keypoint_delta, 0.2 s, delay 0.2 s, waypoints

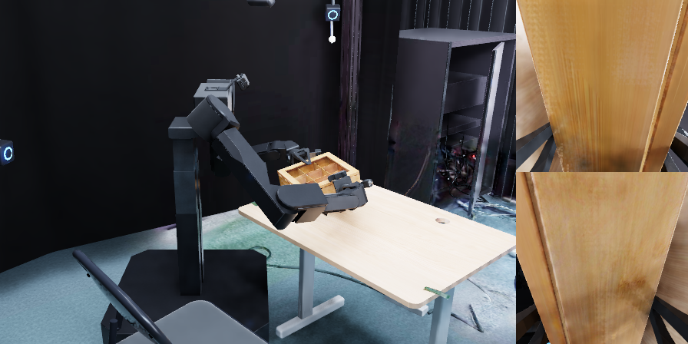R 276 691 1705, -30 26 92, 30 94 -17, 89. L 202 689 1889, 40 24 -88, -12 -94 -31, 88. Base. Camera 785, 0 34 94, 100 0 0

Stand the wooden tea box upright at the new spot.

R510523504512538494464466498 L508523504508539513476465479 B500501500
